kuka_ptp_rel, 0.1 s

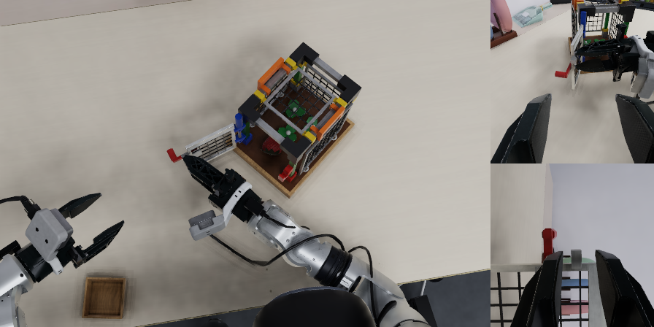R joints -40 -5 45 10 -67 8 4, 338 130 112, 68 74 0, -1 0 100, 25. L joints 20 82 21 3 -72 -3 -64, 254 250 177, 58 -76 -28, -79 -61 0, 50. Camera 81 62 938, 29 -2 -96, -8 -100 0

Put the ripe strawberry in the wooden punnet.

R: PTP_REL {A1 3.24, A2 -2.68, A3 -0.37, A4 -6.03, A5 0.42, A6 0.08, A7 2.01}
R: GRIP(25.3)
L: PTP_REL {A1 0.00, A2 0.00, A3 -0.04, A4 -0.05, A5 0.00, A6 -0.02, A7 0.06}
L: GRIP(50.9)
